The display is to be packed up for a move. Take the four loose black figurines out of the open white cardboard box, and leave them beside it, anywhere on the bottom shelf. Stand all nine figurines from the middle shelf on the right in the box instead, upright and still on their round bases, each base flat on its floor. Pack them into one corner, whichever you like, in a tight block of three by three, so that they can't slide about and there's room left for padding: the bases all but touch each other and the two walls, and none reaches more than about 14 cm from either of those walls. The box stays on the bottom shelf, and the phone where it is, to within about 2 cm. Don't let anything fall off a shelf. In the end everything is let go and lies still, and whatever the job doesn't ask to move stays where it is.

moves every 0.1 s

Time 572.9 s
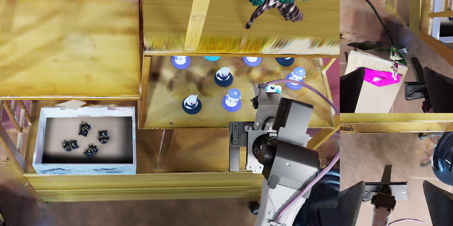C563 R568714332509584553600491498087 L398719342504589546600496498087

R493505495500497500473
R487509490499495500473
R475513491504491501484
R467513495511488501500
R461514498515488503500
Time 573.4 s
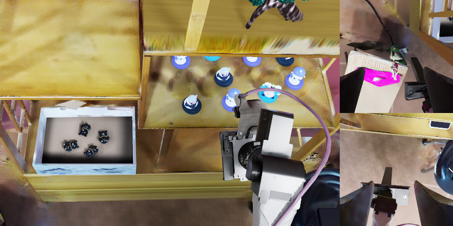C563 R559719331501581559599490511060 L398719342504589546600496498087

R460514498514490504500
R460515499513492505500
R461517499511493506500
R465516498510495505500
R467516498509497505500
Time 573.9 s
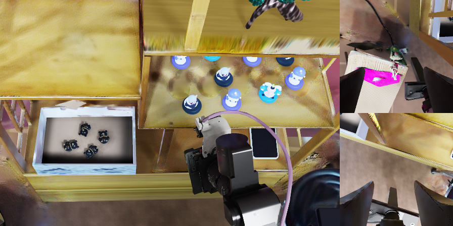C563 R542725331484569571595492529060 L398719342504589546600496498087

R467516499510498505500
R467517499510499505500
R468517499509500505500
R469517500509502504500
R470516500509502504500
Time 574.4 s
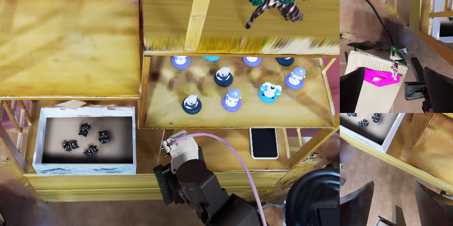C563 R523732329468555577590493542060 L398719342504589546600496498087

R471516503508504504500
R471516505508505503500
R471516506507505503500
R470518508505505501500
R469516510503506501500
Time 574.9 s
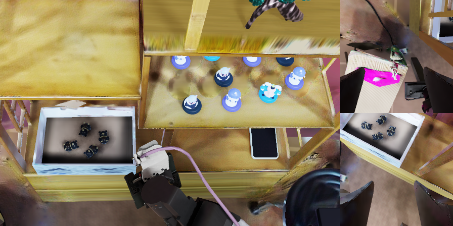C563 R507738330464546581590493543060 L398719342504589546600496498087

R470514510502506501500
R470514511500507500500
R468512513499508501500
R468507514499508502500
R464498517499509505500
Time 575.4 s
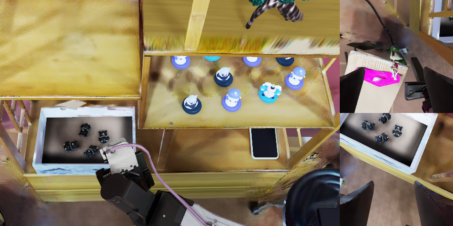C563 R494749334473551581592488538060 L398719342504589546600496498087

R461494520498511506500
R461494521497511506500
R464499523494513505500
R467502526492514504500
R470503526492514504500
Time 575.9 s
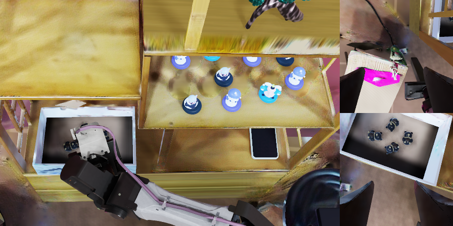C563 R480753341484559579595488528060 L398719342504589546600496498087

R470505528491513504500
R468506529489510505500
R472504524491507506500
R473505524491505505500
R472505525490502503500
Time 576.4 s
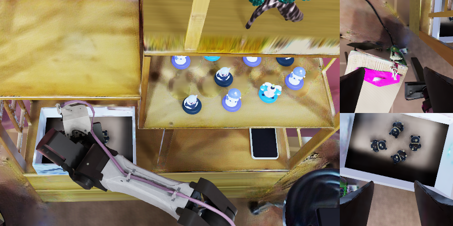C563 R470757351494570572598489519060 L398719342504589546600496498087

R470506529489500503500
R474508527489498502500
R480504518493497502500
R482502515494495502500
R484501514494494501500
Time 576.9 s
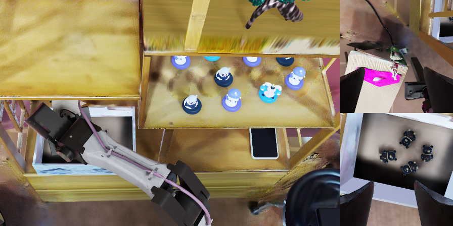C563 R463761359493578562597491522060 L398719342504589546600496498087

R485501516495494501500
R488503515496494500500
R490502512496494500500
R490501511497495500500
R491500511497496500500
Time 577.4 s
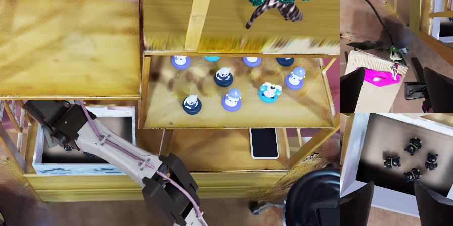C563 R459763363491582557596491528060 L398719342504589546600496498087

R491500510498496500500
R491501511498496501500
R493501509498497501500
R495500507
R496500505
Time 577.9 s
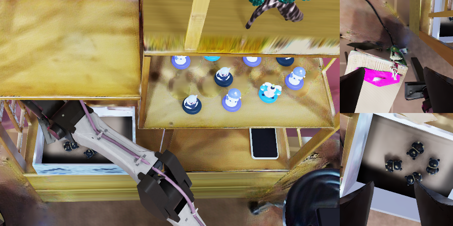C563 R458764365490584554595491531060 L398719342504589546600496498087

R496499504
R497499504
R497499504
R498499504
R499500503
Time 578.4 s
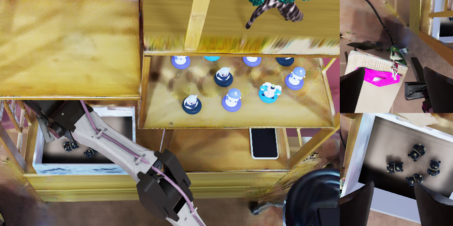C563 R457763366489583554595492532060 L398719342504589546600496498087

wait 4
R504507496499500498500
R508514493497500496500
R507529494498500496500
R505543495498499497500
R505545495499499498500
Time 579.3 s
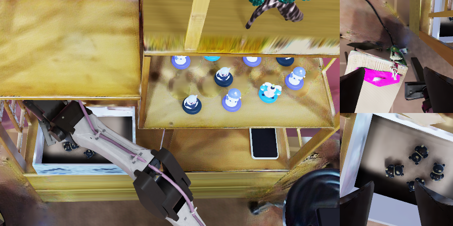C563 R457771366489584554594492532060 L398719342504589546600496498087

R505540495
R505534495499499498500
R503529495
R504528494499500498500
R505526494
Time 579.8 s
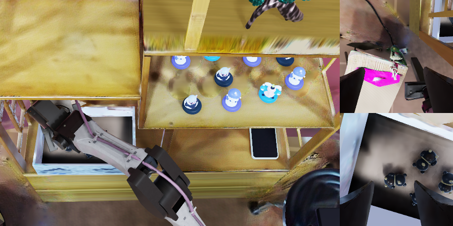C563 R456780367488583555594492532060 L398719342504589546600496498087

R505523494499500498500
R504520494
R505519494
R505519494
R505520494499499498500
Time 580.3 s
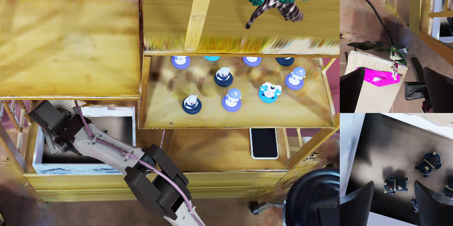C563 R456785367487582555594493532060 L398719342504589546600496498087

R505518494
R505515493
R505512493
R505511494
R505510494
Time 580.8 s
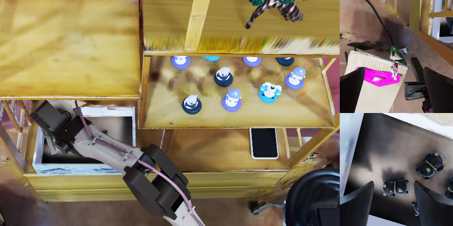C563 R456787367487582555594493533060 L398719342504589546600496498087

R505510493
R504508495
R502504497
hold
hold
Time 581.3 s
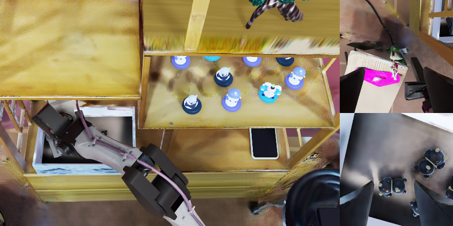C563 R458789366489583554594491533060 L398719342504589546600496498087

hold
hold
hold
R500499501500501500464
R499499500500500501464
R499498501500500501479
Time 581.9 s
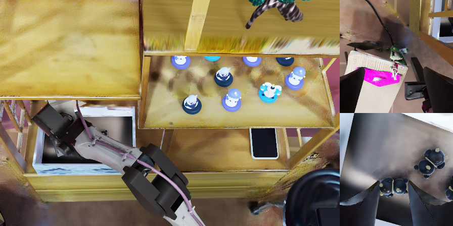C563 R458789366489583554594491533041 L398719342504589546600496498087

R500499500500500500483
R500499500500500500483
R499498500500500500483
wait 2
R500486500501500502490
R501474499503500504490
R505464494504500505490
R508454490505499507490
R513446485509497508490
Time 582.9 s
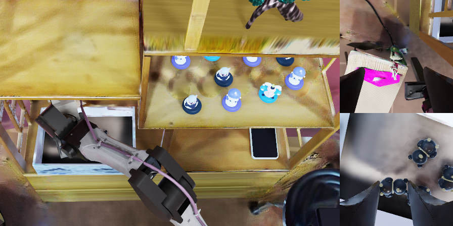C563 R461784363487582555594492533041 L398719342504589546600496498087

R517446479511494508490
R524446474515490507490
R526446472518487507490
R529454473518487506490
R530462475516489504490
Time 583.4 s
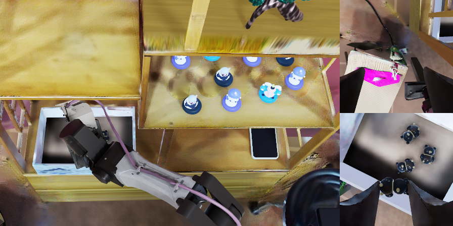C563 R471766353470569566590498544041 L398719342504589546600496498087

R532475475513492502490
R532483474511493502490
R533488474509495502490
R533490474508496502490
R533495475507497502490
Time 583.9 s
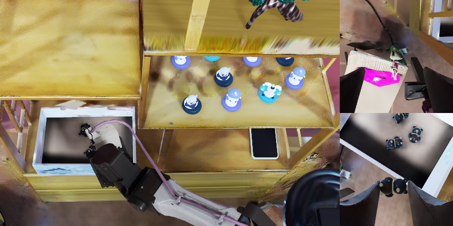C563 R486763343463561570586495550041 L398719342504589546600496498087

R533499476506499502490
R533502478505500502490
R534503481504501503490
R536504484504502503490
R539505489504504502490
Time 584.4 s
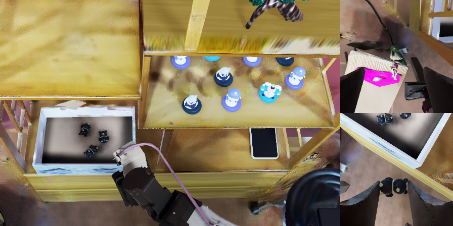C563 R500766333461557572586496550041 L398719342504589546600496498087

R541507492503506501490
R543509497502508500490
R543509501501508500490
R543510502501508500490
R541511503500507499490
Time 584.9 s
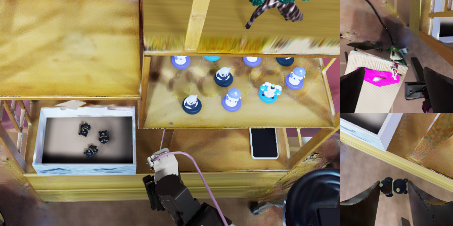C563 R520769334471556577593496538041 L398719342504589546600496498087

R539512503499506499490
R537513504498505498490
R536515505497504498490
R534515506496503498490
R533516505496502499490
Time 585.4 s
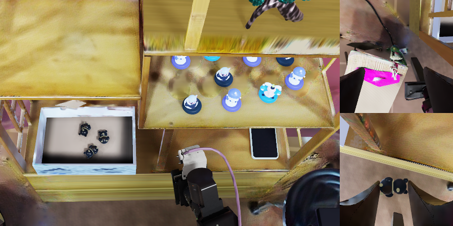C563 R539775338486560579597494522041 L398719342504589546600496498087

R531515507496500500490
R530514510497499501490
R528513512497497501490
R525512512498495501490
R523508515500494501490
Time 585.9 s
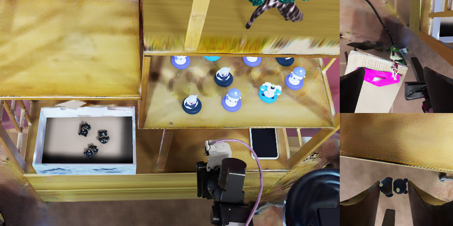C563 R555781343493565576599496513041 L398719342504589546600496498087

R521502519502492501490
R521498522504492501490
R521489528507491501490
R520486529508491500490
R522486531508490499490
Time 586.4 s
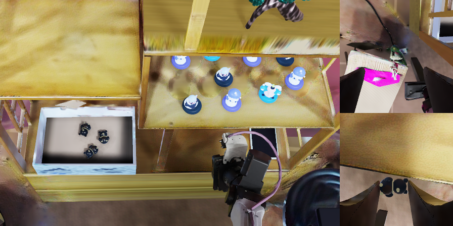C563 R566785350490567574599498515041 L398719342504589546600496498087

R524486533509490499490
R524487534509489499490
R520488531508488499490
R512488524508489499490
R509491521507490499490
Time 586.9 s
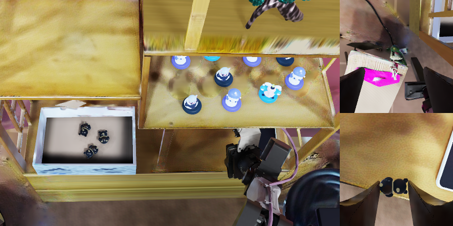C563 R574785359483564575597498524041 L398719342504589546600496498087

R507494519506491500490
R506494517506494500490
R504494515506495499490
R503495515506496499490
R504497515505496500490
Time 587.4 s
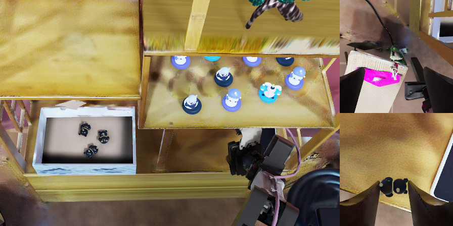C563 R576787362479563575596497529041 L398719342504589546600496498087

R503496514505497500490
R503496514505497500490
R503496514505498499490
R502498513504498500490
R501495511504498500490
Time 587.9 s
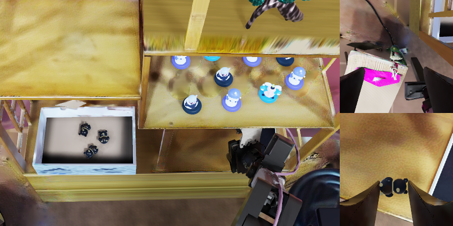C563 R576789365479561576595496530041 L398719342504589546600496498087

R501495508503499500490
R501495507
R501495506
R501495506
R501495506
R501495506
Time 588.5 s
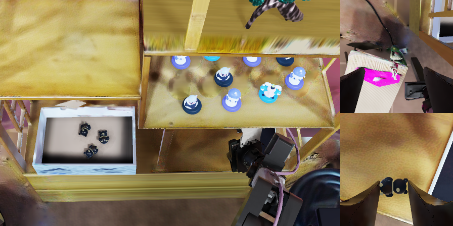C563 R577789366479561576595496530041 L398719342504589546600496498087

R501495505
R500496504
R499498502
hold
hold
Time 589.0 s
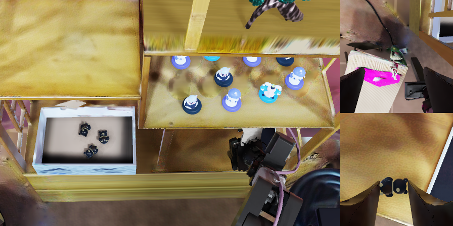C563 R577788367478560577595495530041 L398719342504589546600496498087

hold
R500499500500500500514
R500500500500500500512
R500500500500500500510
hold
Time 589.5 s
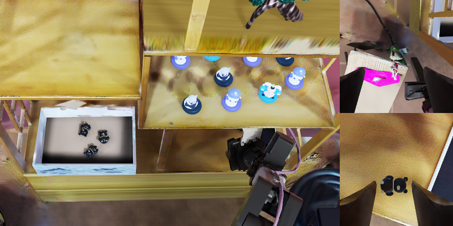C563 R577788367478560577595495530053 L398719342504589546600496498087

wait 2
R499490498503500498500
R498480496506500496500
R497476492507500496500
R495480486506501497500
R489488472503503499500
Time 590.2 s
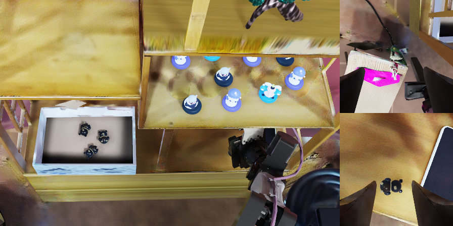C563 R577779367481553583595488530053 L398719342504589546600496498087

R486490461502505500500
R486486459502506501500
R488484462502507501500
R486477466505507500500
R484469468507507499500
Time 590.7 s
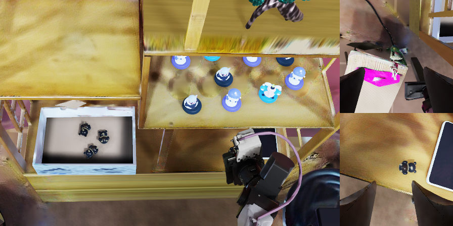C563 R571768353486546587596485524053 L398719342504589546600496498087

R478465468504506501500
R472467466500506503500
R468463472496505505500
R469452479497505505500
R475451487496507504500
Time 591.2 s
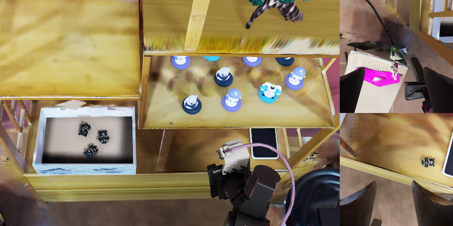C563 R556751339482547587596490526053 L398719342504589546600496498087

R480456491494509504500
R485451498493513503500
R489447505493517502500
R492443512493520501500
R496442516494523500500
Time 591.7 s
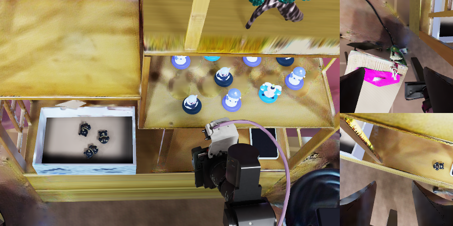C563 R543727339482554582597496524053 L398719342504589546600496498087

R498446521495522499500
R497450524496519498500
R499465521497514498500
R500477517498509498500
R501491511498505497500
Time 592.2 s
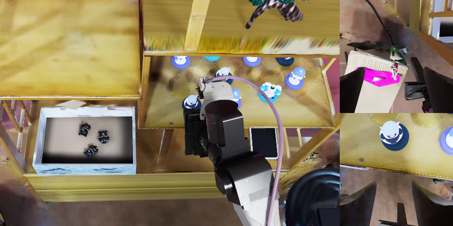C563 R538712347493561579599496512053 L398719342504589546600496498087

R500492508500502498500
R501496506500501498500
R501498504499500498500
R501500504
R501501505499499497500
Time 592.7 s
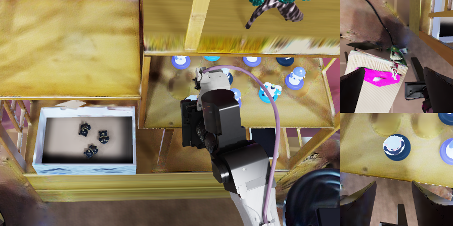C563 R537710351493562578599496512053 L398719342504589546600496498087

R501501505500498497500
R502500503500498498500
R502498501
R503497501
R504498501
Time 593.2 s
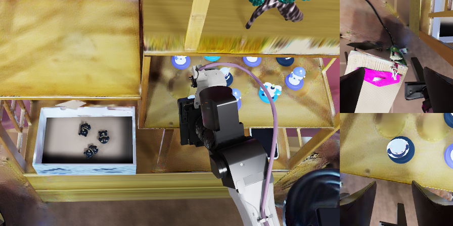C563 R535711352491563577599496515053 L398719342504589546600496498087

R505499501
R505499500
R504499500
R503499500
R503499500
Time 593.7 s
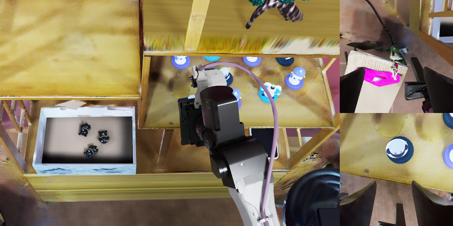C563 R536711352491563577599495515053 L398719342504589546600496498087

R502499500
R502499500
hold
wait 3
R501500503
R500501507500501499500
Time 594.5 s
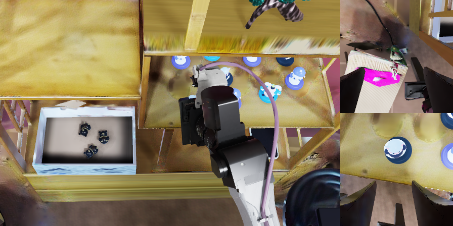C563 R536711352492563577599495514053 L398719342504589546600496498087

R498501516
R496502522
R495504524
R495504520
R496503516
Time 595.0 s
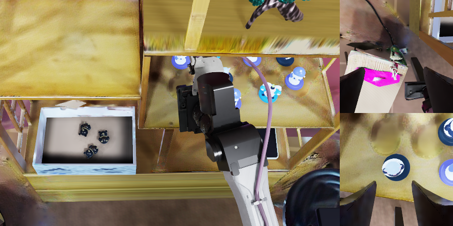C563 R535711359493563578599494513053 L398719342504589546600496498087

R496502513
R496502512500498501500
R496502512
R495503511
R494503510
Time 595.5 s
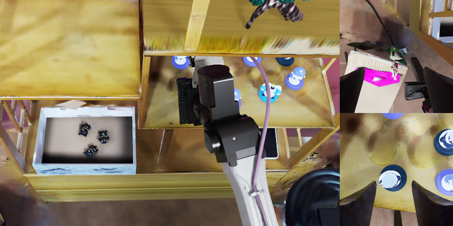C563 R536710364495562579599493512053 L398719342504589546600496498087

R493504508
R494503506
R494503504
R495502503
R495503502
R495503503
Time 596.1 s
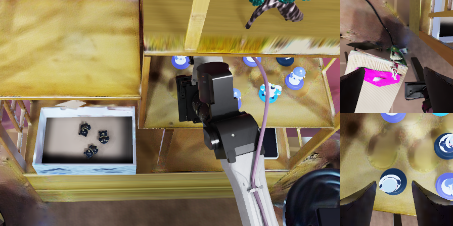C563 R535710365494562579599493513053 L398719342504589546600496498087

R495503502
R495503502
R497502501
hold
hold
